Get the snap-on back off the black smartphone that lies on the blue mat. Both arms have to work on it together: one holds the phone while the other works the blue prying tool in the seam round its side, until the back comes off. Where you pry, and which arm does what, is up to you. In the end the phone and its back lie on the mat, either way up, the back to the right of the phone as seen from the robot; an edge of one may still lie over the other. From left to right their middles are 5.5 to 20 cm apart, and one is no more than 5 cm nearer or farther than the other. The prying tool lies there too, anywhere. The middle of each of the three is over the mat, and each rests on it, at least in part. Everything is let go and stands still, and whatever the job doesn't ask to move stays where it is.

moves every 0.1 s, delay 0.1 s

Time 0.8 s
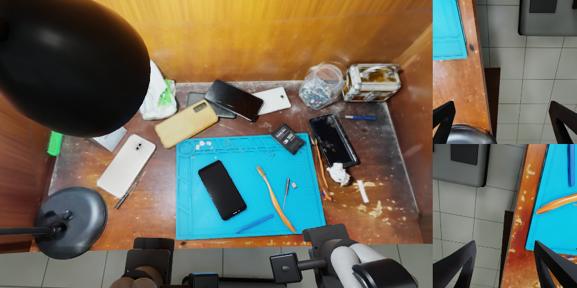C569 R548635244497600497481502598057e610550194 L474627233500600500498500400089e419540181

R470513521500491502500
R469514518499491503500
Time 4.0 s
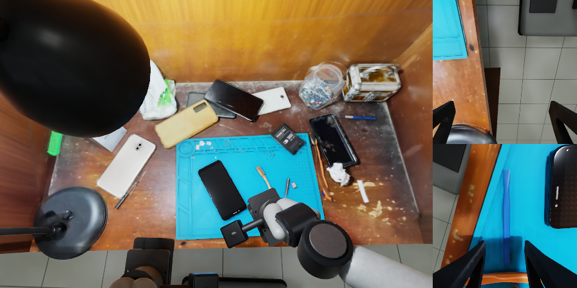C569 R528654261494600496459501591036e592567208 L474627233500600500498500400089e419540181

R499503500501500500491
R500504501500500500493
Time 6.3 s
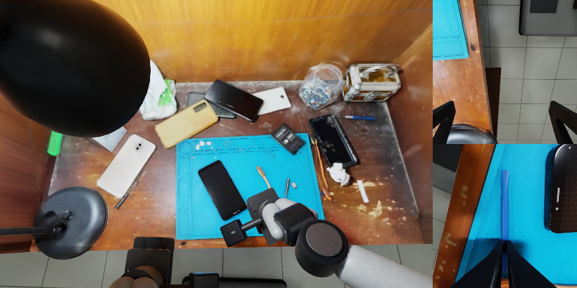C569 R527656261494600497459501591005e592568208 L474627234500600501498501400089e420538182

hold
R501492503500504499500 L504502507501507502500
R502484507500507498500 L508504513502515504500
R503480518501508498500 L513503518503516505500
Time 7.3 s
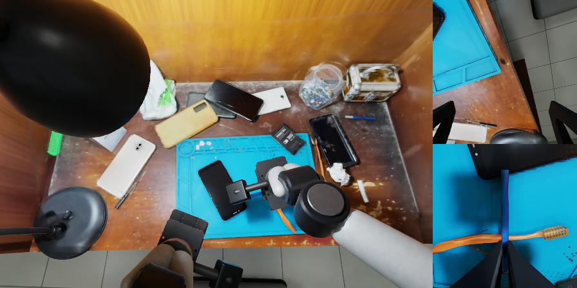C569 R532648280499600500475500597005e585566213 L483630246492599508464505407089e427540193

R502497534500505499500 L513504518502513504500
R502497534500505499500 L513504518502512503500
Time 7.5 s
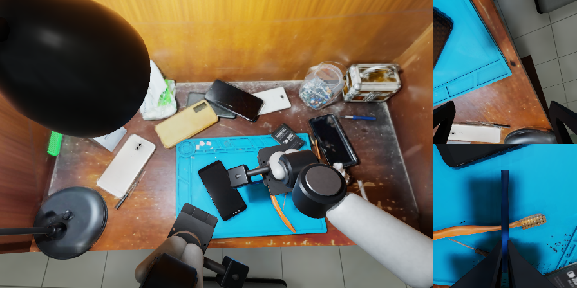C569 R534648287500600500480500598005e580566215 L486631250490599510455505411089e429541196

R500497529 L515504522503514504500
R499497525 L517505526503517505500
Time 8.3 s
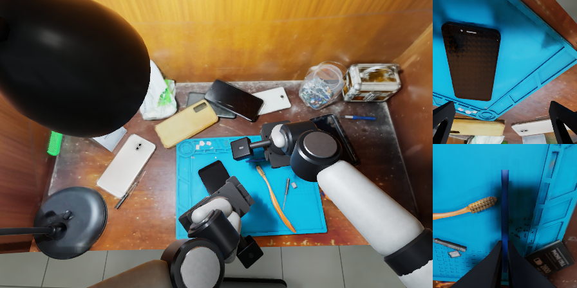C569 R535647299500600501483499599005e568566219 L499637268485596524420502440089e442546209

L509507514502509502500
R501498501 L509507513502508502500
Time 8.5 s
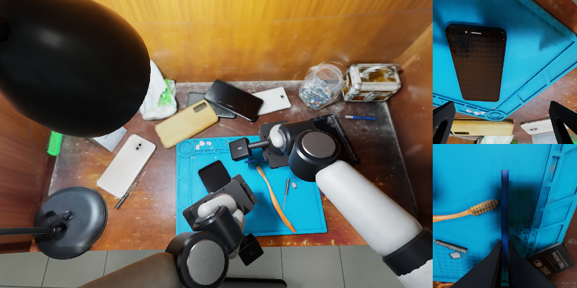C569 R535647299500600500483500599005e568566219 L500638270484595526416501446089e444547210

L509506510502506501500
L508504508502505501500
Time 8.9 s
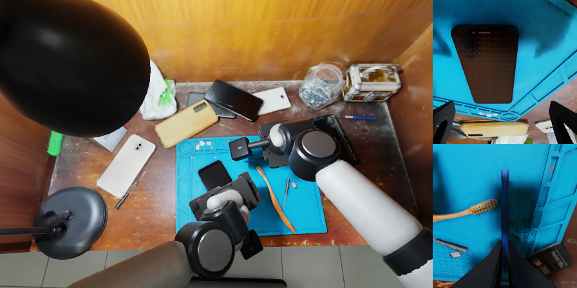C569 R535647299500600500483500599005e568566219 L503641274484595528412499453089e447549212

L504503505
L504502505
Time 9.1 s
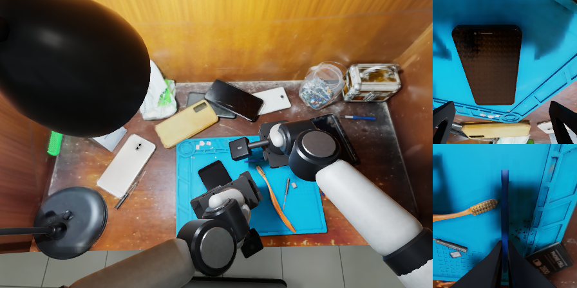C569 R535647299500600500483500598005e568566219 L503642274484595528412499453089e448550213

L504503505
L504503505
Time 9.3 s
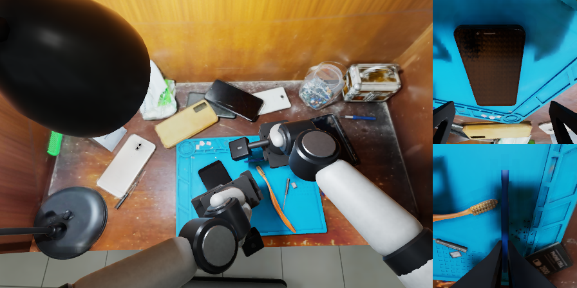C569 R535647299500600500483500598005e568566219 L503643275484594529412499453089e448550213

L503501504
L503499503
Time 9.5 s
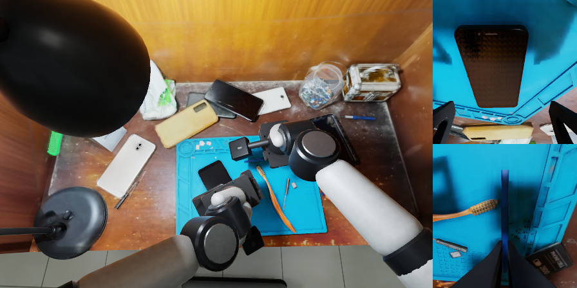C569 R535647299500600500483500598005e568566219 L504643275484595528412499453089e449551213

L502499503
L501499503
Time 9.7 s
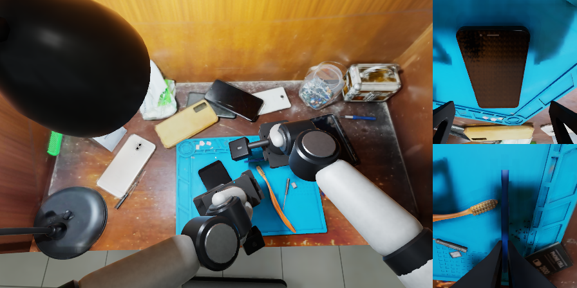C569 R535647299500600500483500598005e568566219 L504643276484594529412499453089e449551213

hold
hold
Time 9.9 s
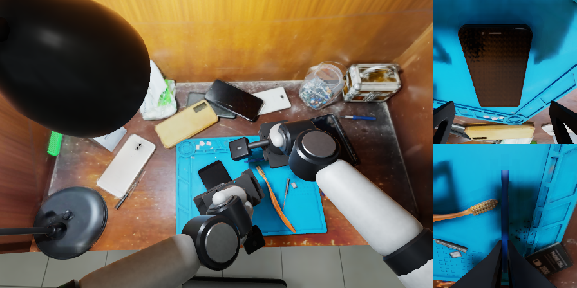C569 R535647299500600500483500598005e568566219 L504643276484594529412500453089e449551213

hold
L501510501
L503518501500499500500
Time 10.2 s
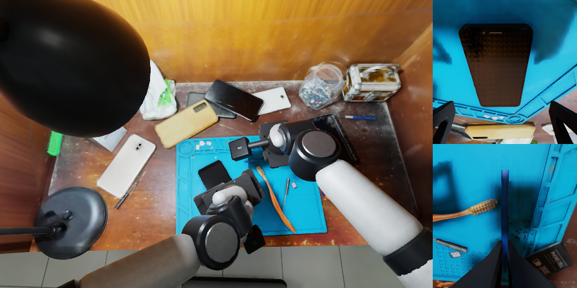C569 R535647299500600500483500598005e568566219 L504644276484594529412500453089e449552214

L503517498
L504513498
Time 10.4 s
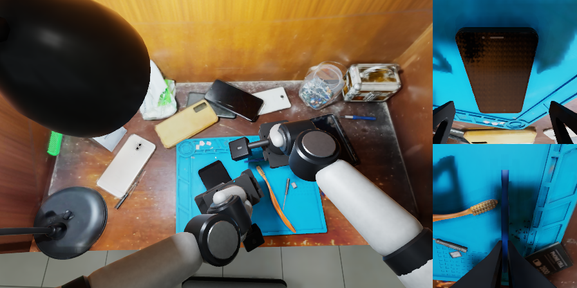C569 R535647299500600500483500598005e568566219 L505647276484594529412500453089e450554214

L501511500
L500512500500499500500
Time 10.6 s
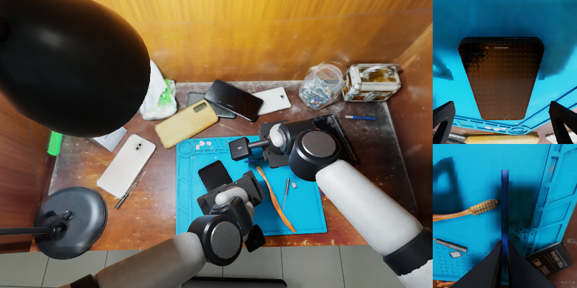C569 R535647299500600500483500598005e568566219 L506649277485594529412500453089e451556214

L501511499
L501508499
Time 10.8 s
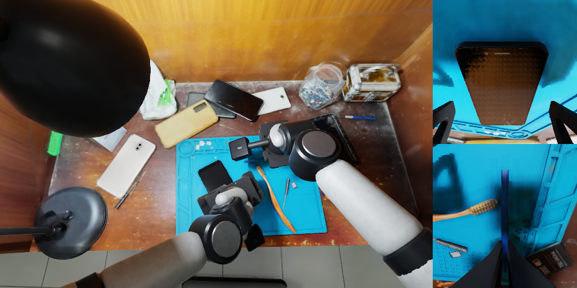C569 R535647299500600500483500598005e568566219 L506652277485595529412500452089e452557215

L500505499
L500505500
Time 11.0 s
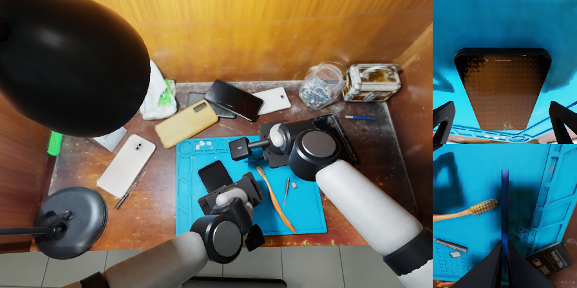C569 R535647299500600500483500598005e568566219 L506653277485595529412500452089e452558215

L499506500
L500507499
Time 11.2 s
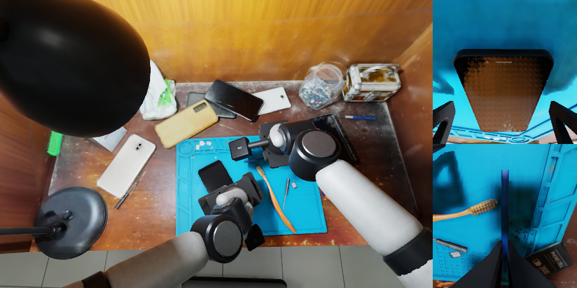C569 R535647299500600500483500598005e568566219 L506654277485595529412500452089e452559215

L500506499
L500503499
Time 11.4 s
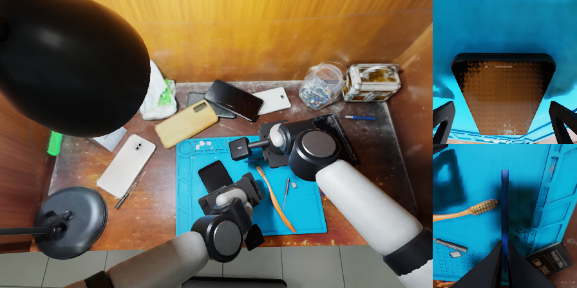C569 R535647299500600500483500598005e568566219 L506655277485595529412500452089e453559215

hold
hold
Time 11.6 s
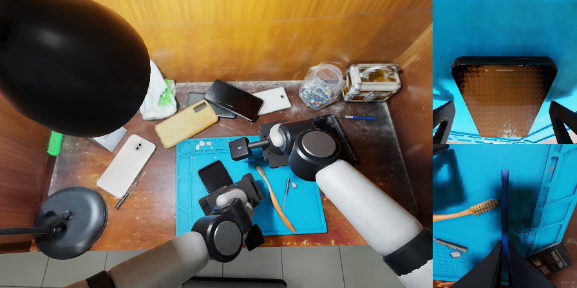C569 R535647299500600500483500598005e568566219 L506655277485595529412500452089e453560215

hold
L499501499500499500476
L498502499500499500476
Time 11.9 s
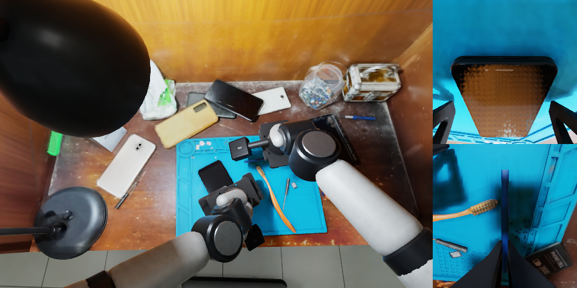C569 R535647299500600500483500598005e568566219 L506655277485595529412500452083e453560215

L499502498500500500489
L499502499
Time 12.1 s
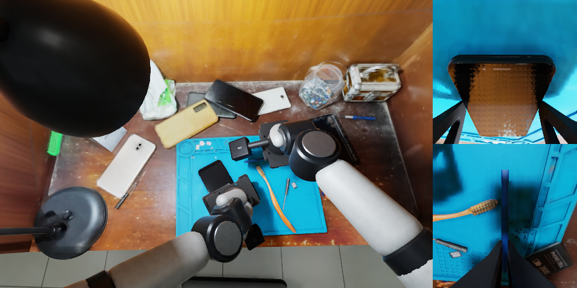C569 R535647299500600500483500598005e568566219 L506655277485594529412501452069e453560215

L499502499500500500481
L499501499500500500481
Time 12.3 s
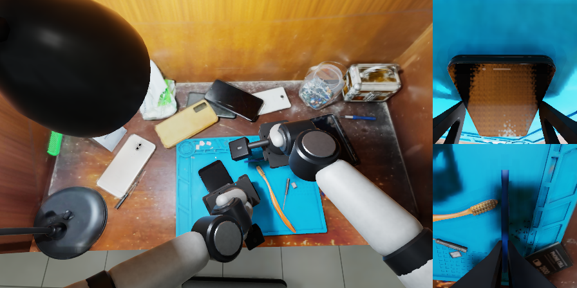C569 R535647299500600500483500598004e568566219 L506655277485594529412501452069e453560215

R500500500500500500506 L499501499500500500481
R500500500500500500506 L499502499
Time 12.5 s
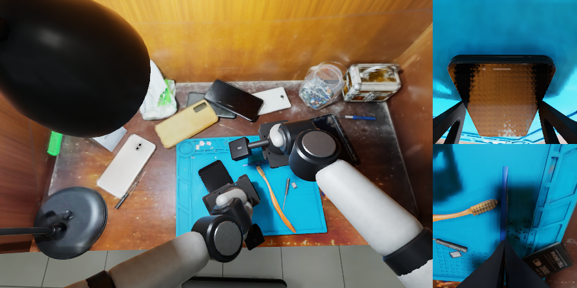C569 R535647299500600500483500598000e568566219 L506655277485594529412501452069e453560215

hold
L500500500
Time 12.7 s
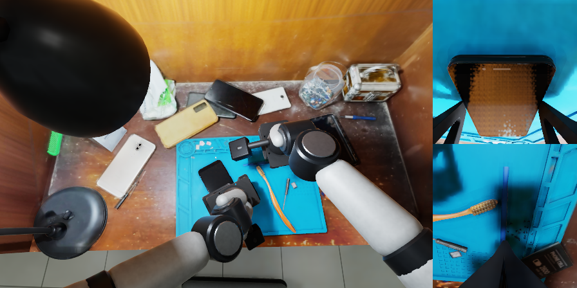C569 R535647299500600500483500598000e568566219 L506655277485594529412501452069e453560215

hold
hold
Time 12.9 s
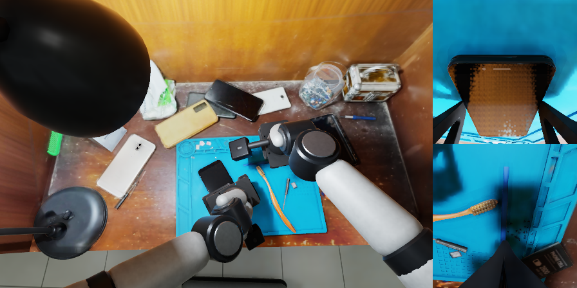C569 R535647299500600500483500598000e568566219 L506655277485594529412501452069e453560215

hold
R500505500500501501522 L501496500500506500490
R501509499499502503522 L502492501500512500490
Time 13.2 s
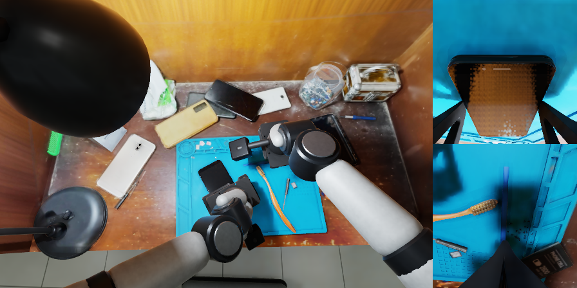C569 R535647299500600500483500598004e568566219 L506655277485594529412501453069e453559215

R502514499499502504514 L504493502500515500490
R500518497499502503500 L503493505500513501490
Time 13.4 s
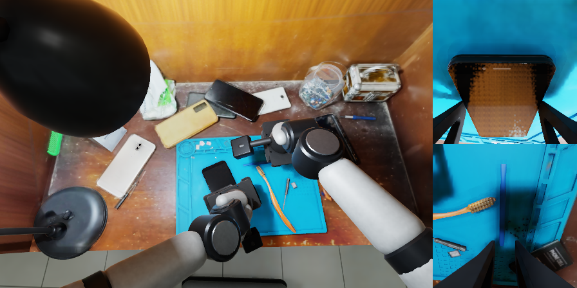C569 R536647300498600500484500599020e568566219 L508655276489595530408501462069e452559215

R499514497 L501494505501507501490
R498510499500501502500 L500498506501506501490
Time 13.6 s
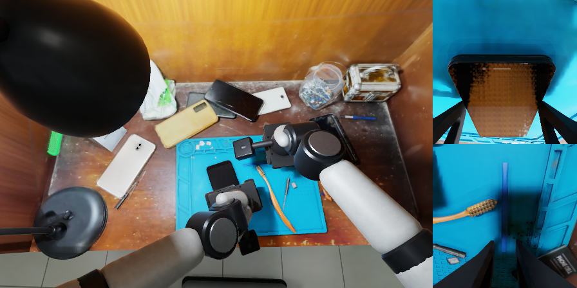C569 R536650299496600498486501599021e568567219 L508654276491595530405501469069e452558215

R499509501 L503500504501508501490
R500511500501501502500 L503501504500507501490
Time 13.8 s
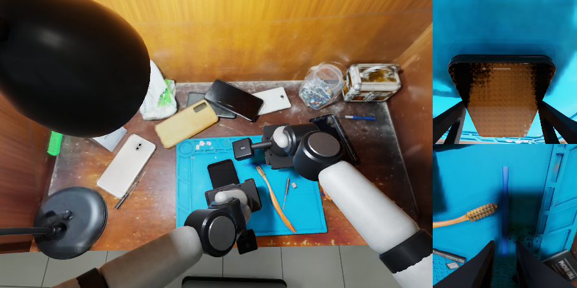C569 R536651299495600498486501599021e567568219 L508655277492595531404501474069e453557215

R499511498 L504500503500506500490
R499508499 L504499504501504500490
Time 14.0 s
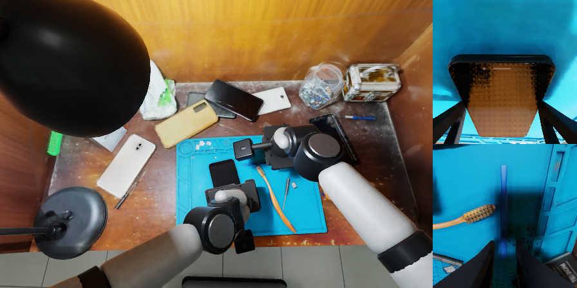C569 R536653299494600499486500599021e567569219 L508655277493595531402501478069e453557215

R500506500 L503501503
R500506500 L503502503
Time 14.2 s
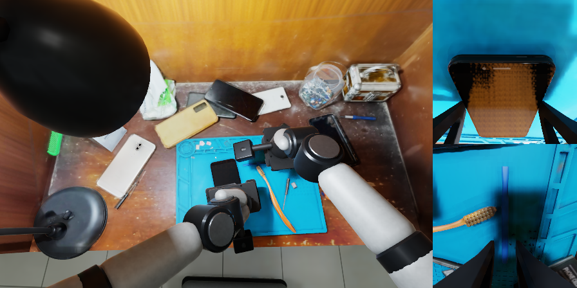C569 R536654299493600499487500599021e567569219 L509655278494595532402501480069e454557215

R499507500 L502503502
R499506500 L501503501
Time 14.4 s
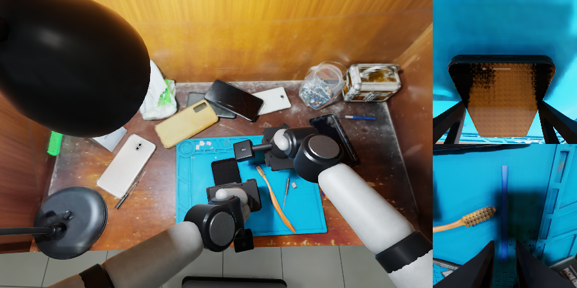C569 R536654299493600499487500599021e567569219 L509655278494594532402501481069e454557216

R499504500 L501503501
R499503500 L501503501
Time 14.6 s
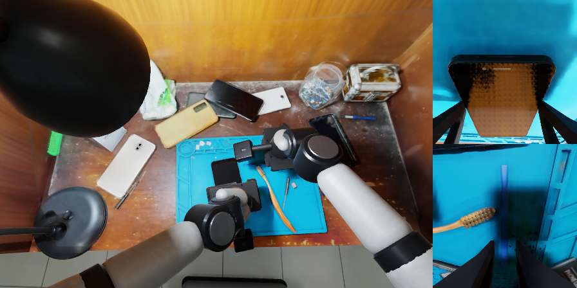C569 R536655299493600499487500599021e566569219 L509655278494594532402501481069e454557216

R500503500 L501503501
R500503499 L501503501
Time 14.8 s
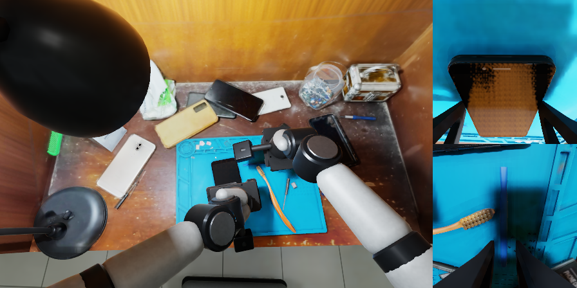C569 R535655299493600499487500599021e566570219 L509655278494594532402501481069e454557216

L501503501
L501503501
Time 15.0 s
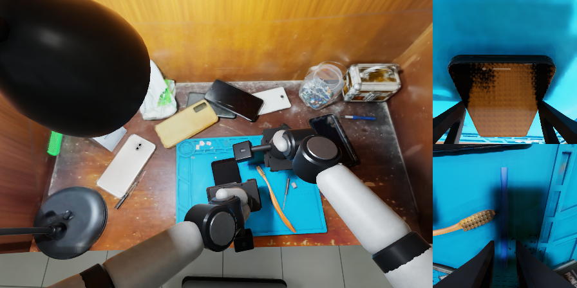C569 R535655299493600499487500599021e566570219 L509655278494594532402501481069e454557216

L501503501
L501503501
L501503501
L501503501
L501503501
L501503501
L501503501
R500502500499500500495 L501503501
R500504500499500500495 L501503501
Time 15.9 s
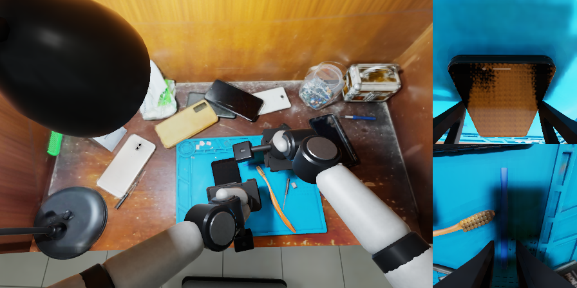C569 R536655299493600499487500599020e566570219 L509655278494594532402500481069e454557216

R499502500500500501491 L501503501
R498500499500500501492 L501503501
